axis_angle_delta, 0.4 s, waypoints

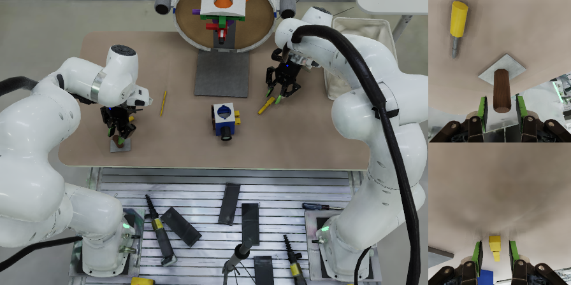R 471 -174 23, -38 33 -86, -66 -75 1, 37. L 280 372 67, -33 25 -91, -61 -79 1, 41. Camera -245 18 1165, 42 2 -91, 2 -100 -1

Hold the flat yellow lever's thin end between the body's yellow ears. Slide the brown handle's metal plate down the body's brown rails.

right position: -0.2 0.2 -0.6; rotation: 0.39 -0.56 -0.73 0.1; gripper: 3.8
left position: -0.4 0.2 -1.2; rotation: -0.82 -0.56 0.13 0.2; gripper: 4.0
